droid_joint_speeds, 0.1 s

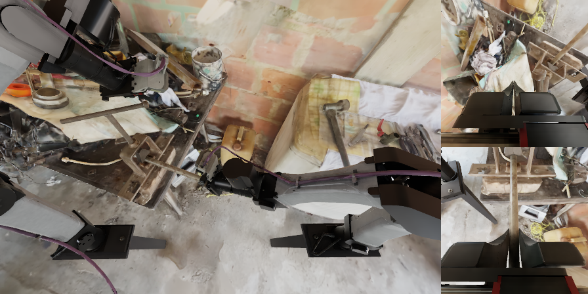R joints 70 106 51 31 1 0, 173 60 26, 34 85 -40, 93 -37 1, 20. L joints -33 98 122 -83 -4 59, 331 235 262, 46 -21 -86, -88 -3 -47, 0. Camera -24 -1 567, 52 -1 -85, -1 -100 0

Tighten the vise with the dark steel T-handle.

[-0.03, 0.52, 0.77, -0.25, -0.08, -0.03, 1.00, 0.00, 0.00, 0.00, 0.00, 0.00, 0.00, 1.00]
